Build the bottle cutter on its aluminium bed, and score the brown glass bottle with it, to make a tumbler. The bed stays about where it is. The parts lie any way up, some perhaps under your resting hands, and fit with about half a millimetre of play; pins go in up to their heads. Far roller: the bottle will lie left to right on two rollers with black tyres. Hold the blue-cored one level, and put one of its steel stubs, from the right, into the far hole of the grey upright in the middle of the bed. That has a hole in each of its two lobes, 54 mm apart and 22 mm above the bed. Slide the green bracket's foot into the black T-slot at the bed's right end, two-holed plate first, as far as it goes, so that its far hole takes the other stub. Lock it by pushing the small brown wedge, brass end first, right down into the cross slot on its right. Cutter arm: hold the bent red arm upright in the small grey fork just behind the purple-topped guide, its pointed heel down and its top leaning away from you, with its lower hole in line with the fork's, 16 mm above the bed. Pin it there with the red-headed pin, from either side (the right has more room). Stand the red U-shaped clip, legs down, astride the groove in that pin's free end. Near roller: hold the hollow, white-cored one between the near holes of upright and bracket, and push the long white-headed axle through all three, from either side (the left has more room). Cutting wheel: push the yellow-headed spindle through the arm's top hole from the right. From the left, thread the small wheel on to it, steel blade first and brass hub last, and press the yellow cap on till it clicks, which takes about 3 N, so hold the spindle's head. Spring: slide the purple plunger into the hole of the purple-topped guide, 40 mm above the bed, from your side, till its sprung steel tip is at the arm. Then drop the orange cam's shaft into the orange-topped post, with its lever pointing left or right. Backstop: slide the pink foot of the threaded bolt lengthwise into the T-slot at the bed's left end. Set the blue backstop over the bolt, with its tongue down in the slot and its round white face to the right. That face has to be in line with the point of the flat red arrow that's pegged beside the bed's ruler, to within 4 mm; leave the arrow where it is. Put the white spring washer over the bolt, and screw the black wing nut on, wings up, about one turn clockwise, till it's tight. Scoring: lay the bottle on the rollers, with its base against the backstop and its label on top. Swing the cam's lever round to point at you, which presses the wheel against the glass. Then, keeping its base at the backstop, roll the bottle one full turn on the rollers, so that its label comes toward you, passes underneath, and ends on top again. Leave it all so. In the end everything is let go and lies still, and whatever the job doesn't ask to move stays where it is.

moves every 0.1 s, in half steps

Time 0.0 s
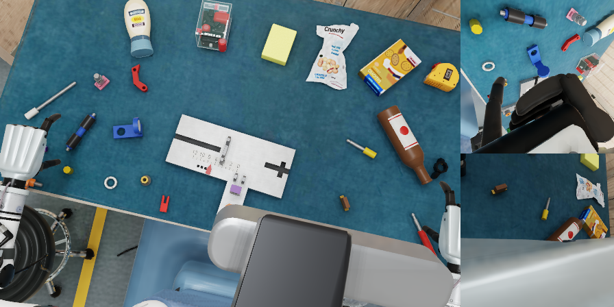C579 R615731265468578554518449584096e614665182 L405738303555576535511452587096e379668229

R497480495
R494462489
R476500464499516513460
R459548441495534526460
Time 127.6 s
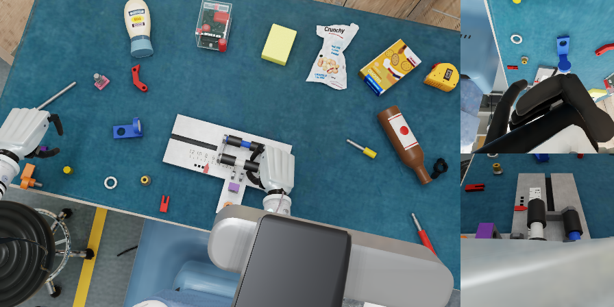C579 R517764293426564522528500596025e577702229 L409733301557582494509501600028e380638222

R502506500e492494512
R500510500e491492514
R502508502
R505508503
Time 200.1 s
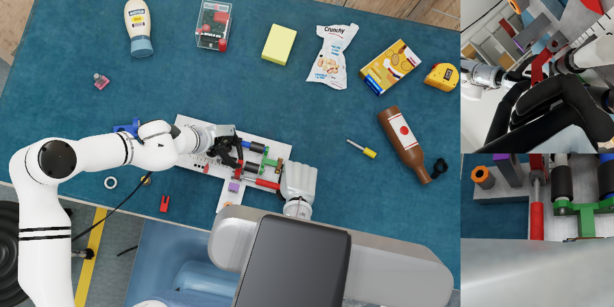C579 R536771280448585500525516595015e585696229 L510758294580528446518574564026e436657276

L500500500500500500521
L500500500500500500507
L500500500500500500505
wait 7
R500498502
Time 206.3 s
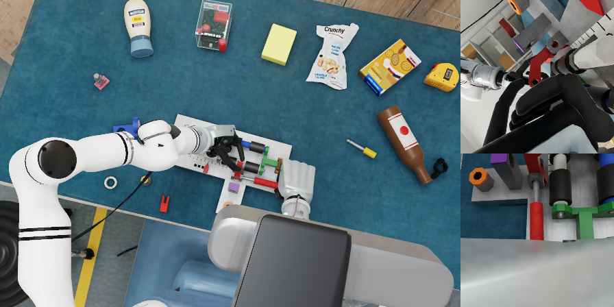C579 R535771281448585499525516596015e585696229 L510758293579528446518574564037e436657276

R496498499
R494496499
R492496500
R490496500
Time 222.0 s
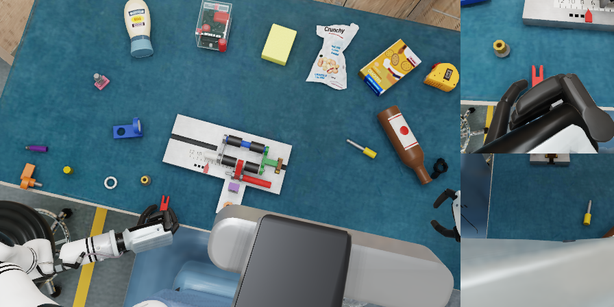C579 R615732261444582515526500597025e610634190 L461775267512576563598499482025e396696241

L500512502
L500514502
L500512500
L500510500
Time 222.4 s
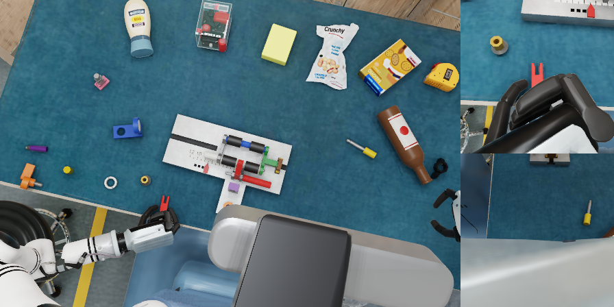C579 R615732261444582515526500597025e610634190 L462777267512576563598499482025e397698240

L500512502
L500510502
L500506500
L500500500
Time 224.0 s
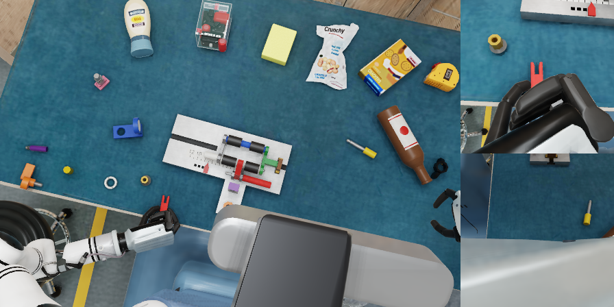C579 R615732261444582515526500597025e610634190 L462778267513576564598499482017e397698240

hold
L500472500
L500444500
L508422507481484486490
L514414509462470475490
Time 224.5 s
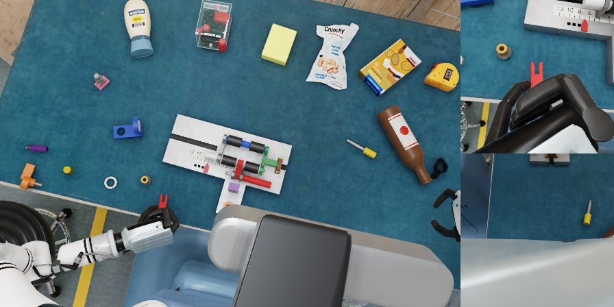C579 R615732261444582515526500597025e610634190 L463767267513581557599492489016e393691243

L528424516454462469490
L536442523452460469490
L545464527451462470490
L547474529450462468490
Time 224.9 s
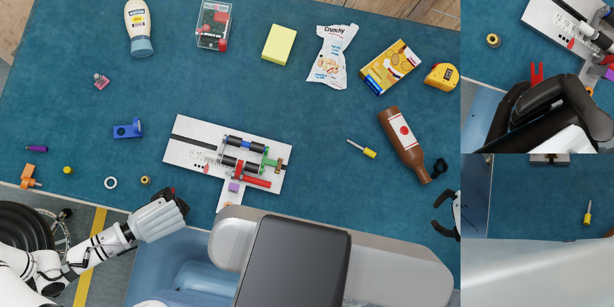C579 R615732261444582515526500597025e610634190 L470757272520593530593473523016e391685244

L549484528452460469490
L551490526452460467490
L551494526450460468490
L549496528450460468490
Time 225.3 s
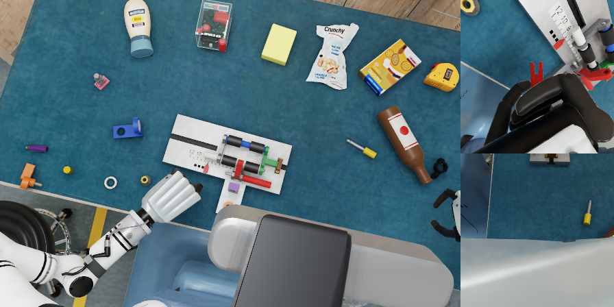C579 R615732261444582515526500597025e610634190 L480755277535593505575469558016e393689244

L553496527450460466490
L553496527450460468490
L557496529450460468490
L560498530450460468490
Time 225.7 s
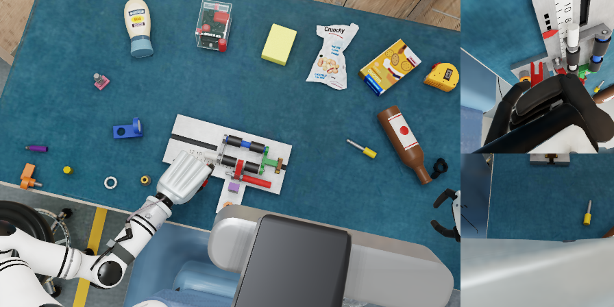C579 R615732261444582515526500597025e610634190 L490755282557581486548481585016e400696245

L567500535452462467490
L572500538452462469490
L555512529469476480490
L535524519488488490490
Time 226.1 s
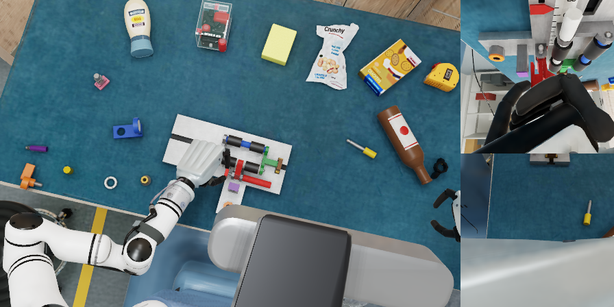C579 R615732261444582515526500597026e610634190 L502757288573565480528498596016e410703248

L512524510495494497490
L505512505
L501506504
L500506502
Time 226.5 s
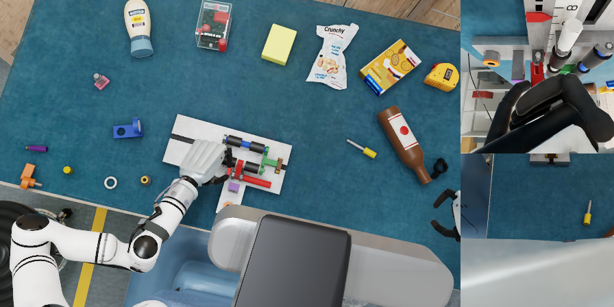C579 R615732261444582515526500597026e610634190 L503760289574565480526499596016e411704247

hold
hold
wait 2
L500504500500500502490
L500506500501500504490
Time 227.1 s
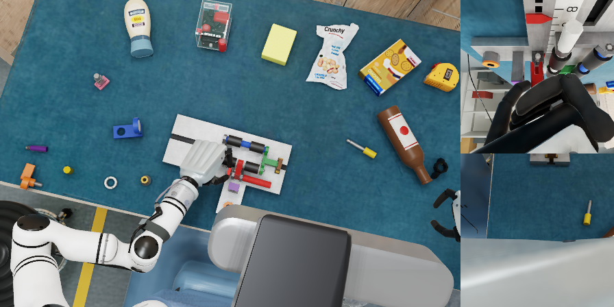C579 R615732261444582515526500597026e610634190 L503761289573565480526499596016e412705247

L502508500
L502508500
L500510500
L500510502e506496511
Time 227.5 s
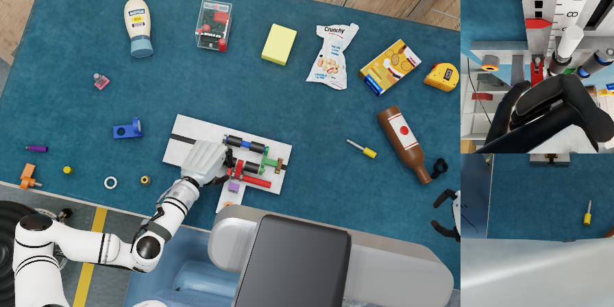C579 R615732261444582515526500597026e610634190 L504762289573565481526500597016e413705247

L500510500e509496512
L500508500
L500510500
L500512500
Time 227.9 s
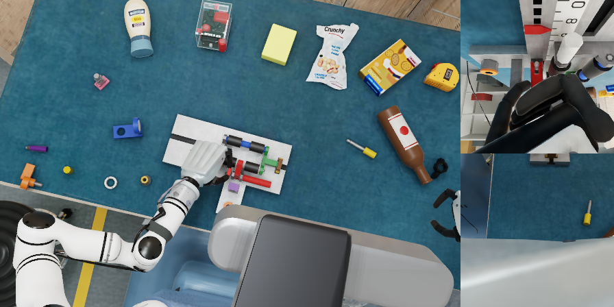C579 R615732261444582515526500597026e610634190 L503764289573566481526499597016e413705249

L502510498
L502510498
L500506498
Le506496509
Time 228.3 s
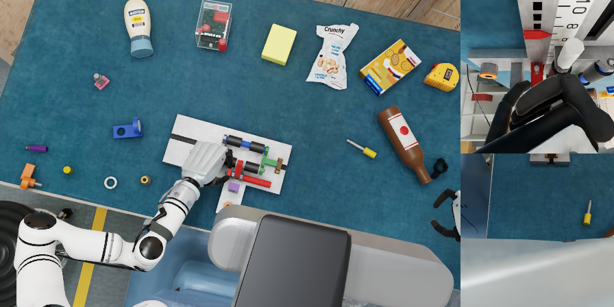C579 R615732261444582515526500597026e610634190 L503766289573566481526499597016e414705248

Le506496509
hold
hold
L500502498498500502518
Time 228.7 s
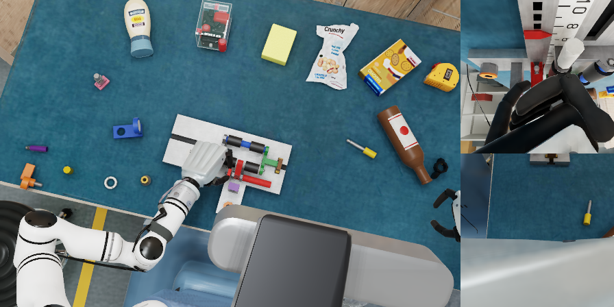C579 R615732261444582515526500597026e610634190 L503766289573566481526499597016e414705249

L500502498498500502518
L502502498500500500515
L502498502502500500505
hold
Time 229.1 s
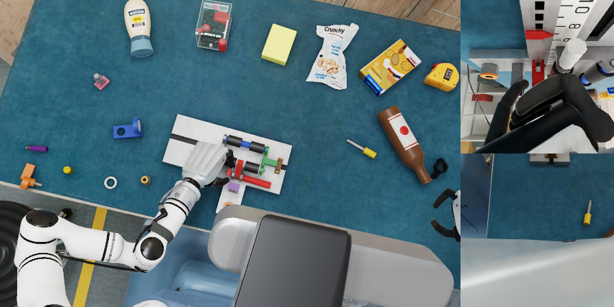C579 R615732261444582515526500597026e610634190 L504766289572566480526500596025e415704250

hold
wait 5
Le509484525
Le522470546
Le530462555
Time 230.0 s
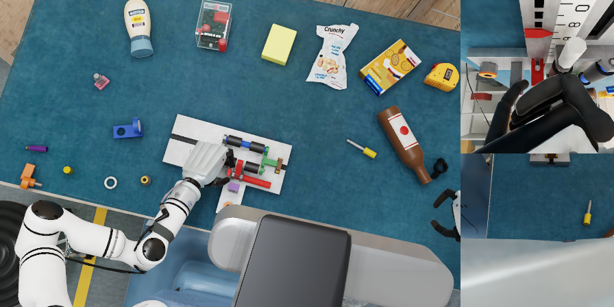C579 R615732261444582515526500597026e610634190 L504765289573565481526500597025e418701255

Le536460552
Le541460548
L496502501e539466539
hold
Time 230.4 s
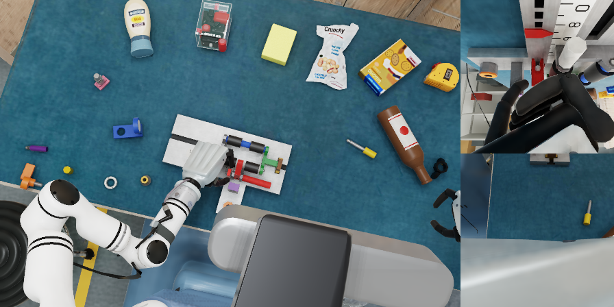C579 R615732261444582515526500597026e610634190 L504766289573566481526499597025e425694263

hold
hold
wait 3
L500470500
L500442500
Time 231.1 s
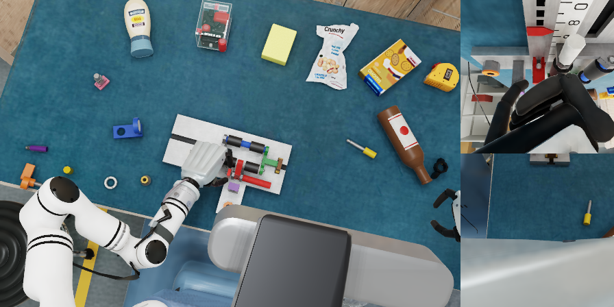C579 R615732261444582515526500597026e610634190 L503762289572567481526500596025e424691265

L492406502500498500500
L482392502
L471398517500496502500
L463416526501494504500
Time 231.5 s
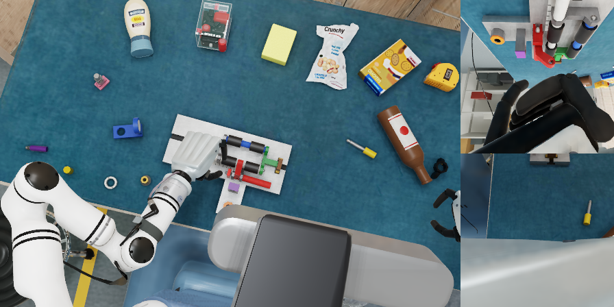C579 R615732261444582515526500597026e610634190 L499743291571568482524500597025e419679269

L433452541501494506500
L411482550502494508500
L379502545502492510500
L369504530502494508500
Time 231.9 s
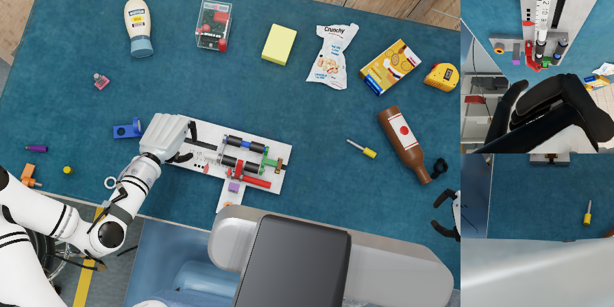C579 R615732261444582515526500597026e610634190 L479739300569571487520500598025e405665265

L358502516500494510500
L359496508501496512500
L366488496502496510500
L373482489502494510500
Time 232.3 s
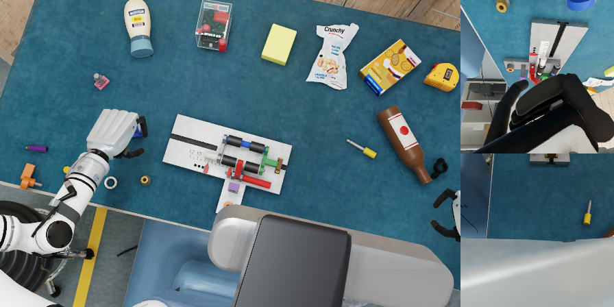C579 R615732261444582515526500597026e610634190 L452737301565575490515500599025e390650251

L386478482501494512500
L397474479501496512500
L399482485502496508500
L392490495502496510500
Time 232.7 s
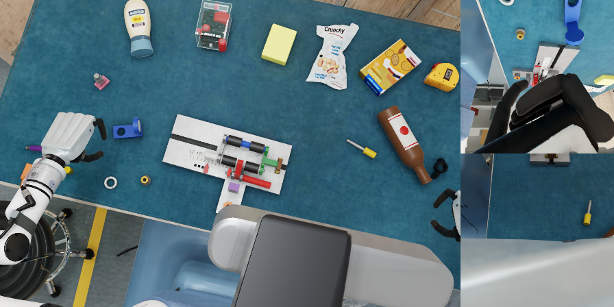C579 R615732261444582515526500597026e610634190 L430732299561579494511499599025e385638238

L390498503500496510500
L395500508500498508500
L416502508502500508500
L436502506502500508500
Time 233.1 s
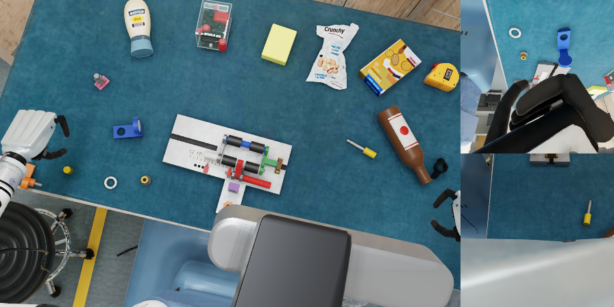C579 R615732261444582515526500597026e610634190 L412732300558581496508499600025e384634232

L470502502
L488502501
hold
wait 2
R498480509
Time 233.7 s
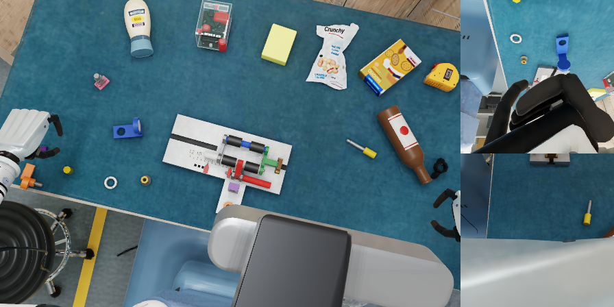C579 R615732261444582515526501597026e610633191 L409732301557582496508499600025e384633231

R493460516
R488484537499504496506
R480520551498506492506
R466540559495508497505
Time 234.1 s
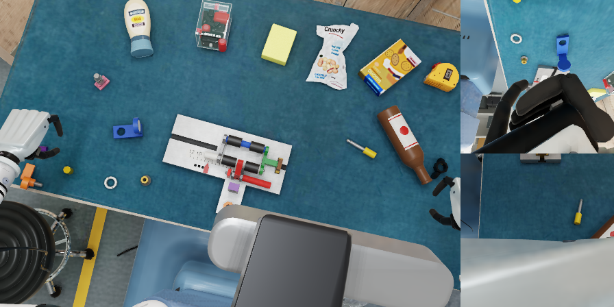C579 R614731269450585515529500596028e609632195 L409732301557582496508499600025e384633231

R470528541
R470528541498506498500
R478538548496510491500
R463544557496512493500
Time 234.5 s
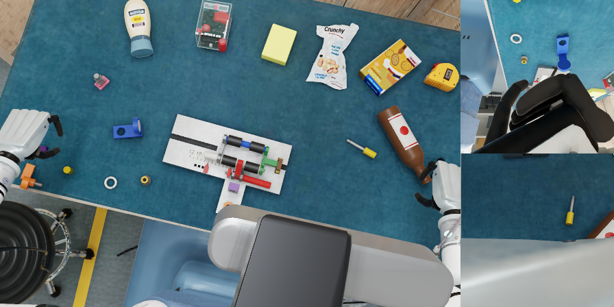C579 R610738278455588516535501594028e610639204 L409732301557582496509499600025e384633231

R472532539497508497500
R474532538497508495500
R480540547493512487500
R468544558494512489500
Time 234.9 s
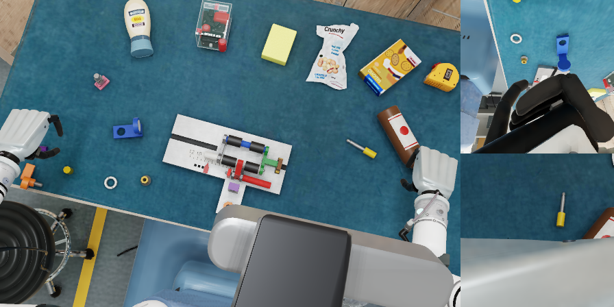C579 R605745287463592515542502591028e607647218 L409732301557582496509499600025e384633231

R474532540497508495500
R480534539498508492500
R483542547496510489500
R469548556496510489500
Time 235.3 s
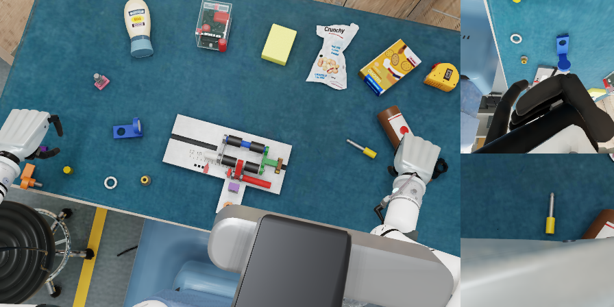C579 R602753295471594515548501588028e600656230 L409732301557582496509499600025e384633231

R476532540498508492500
R482536529499506494500
R493542524497506495500
R489546523497504497500
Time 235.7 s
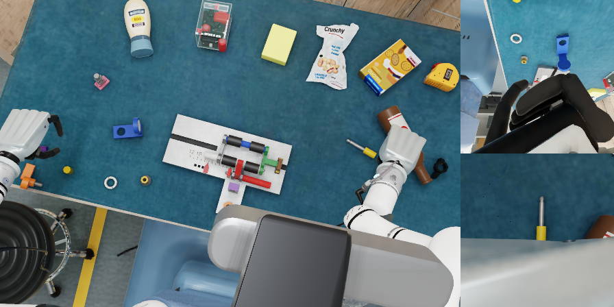C579 R599761301476596514552501585028e593664238 L409732301557582496509499600025e384633231

R488536519499504496500
R490528512
R493522508
R499520504
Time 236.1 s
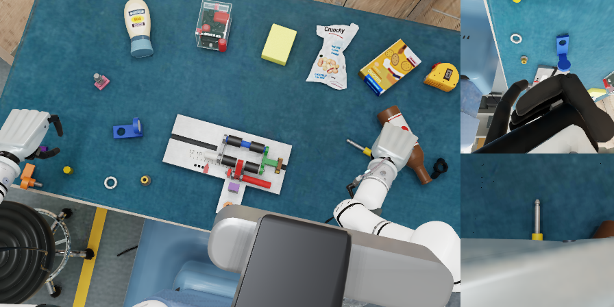C579 R597766304477596514553500585029e589670240 L409732301557582496509499600025e384633231

R500518502
R500518500
R500516500498502498500
R500516500
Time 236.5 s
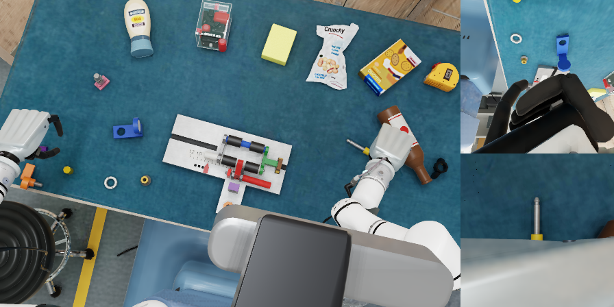C579 R598770304478597514554500584029e588673240 L409732301557582496509499600025e384633231

R498514500
R498508500
R500504500
hold
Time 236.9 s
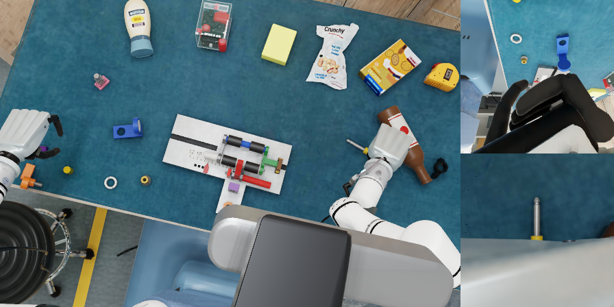C579 R597771304478597514554501584029e587674240 L409732301557582496509499600025e384633231

hold
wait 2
R500508500
R500512500
R498516498
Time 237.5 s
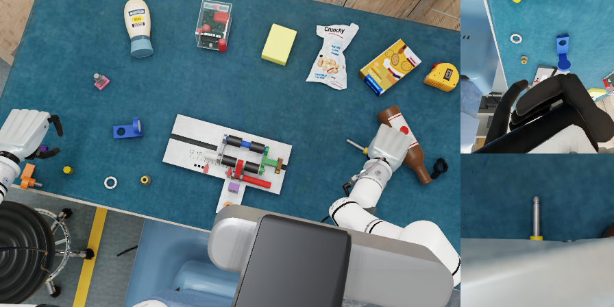C579 R597772304478597514554501584029e586676240 L409732301557582496509499600025e384633231

R500516498
R500514500
R500512500
R500512500
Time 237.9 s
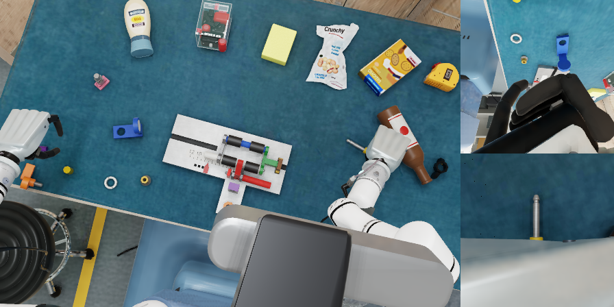C579 R597775304478597514554500584029e586678240 L409732301557582496509499600025e384633231

R500514498
R500514500
R500512500
R500512500
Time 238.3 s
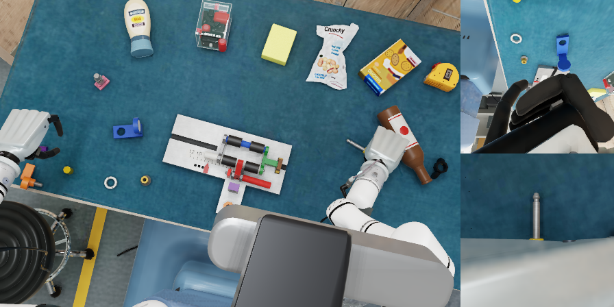C579 R597778304478597514554501584029e585680239 L409732301557582496509499600025e384633231

R500508498
hold
hold
hold
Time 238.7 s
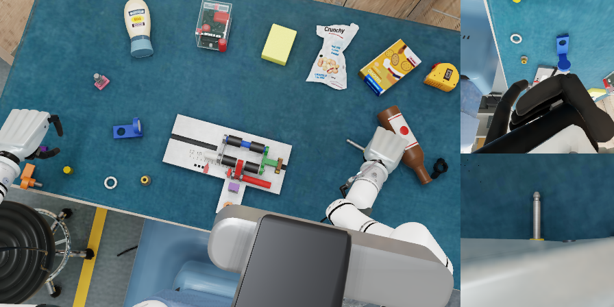C579 R597778304478597514554501584029e585681239 L409732301557582496509499600025e384633231

R500500500500498500469
R500500500500498500469
R500500500500500500489
R500500500500500500489
